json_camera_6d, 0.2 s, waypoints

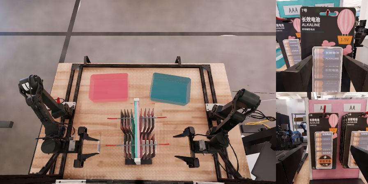R 176 250 766, -99 -7 -14, 0 -90 43, 79. L -189 251 768, 100 -1 1, 1 92 -38, 50. Camera 1026, -1 -42 -91
{"right": {"position": [0.176, 0.250, 0.766], "rotation": [0.152, -0.426, -0.892, 0.001, -0.902, 0.431], "gripper": 0.079}, "left": {"position": [-0.189, 0.251, 0.768], "rotation": [0.002, -0.380, -0.925, 0.009, 0.925, -0.380], "gripper": 0.050}}

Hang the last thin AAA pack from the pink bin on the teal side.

{"right": {"position": [0.176, 0.250, 0.766], "rotation": [0.152, -0.427, -0.892, 0.001, -0.902, 0.432], "gripper": 0.080}, "left": {"position": [-0.187, 0.255, 0.764], "rotation": [-0.018, -0.409, -0.913, 0.002, 0.913, -0.409], "gripper": 0.009}}
